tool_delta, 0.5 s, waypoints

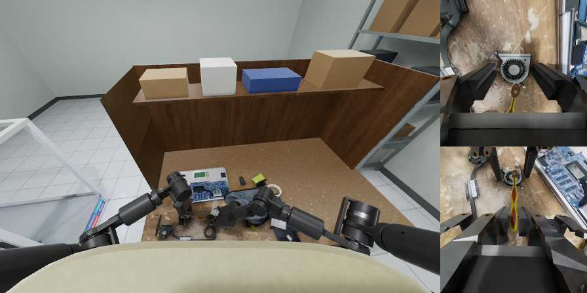R -57 790 305, -57 80 19, 32 0 95, 13. L -174 822 338, 1 100 0, 15 0 99, 60. Base. Camera 833, 0 68 73, 100 0 0

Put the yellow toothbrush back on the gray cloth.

R503503478500500500487 L500499481500500500502 B500500500
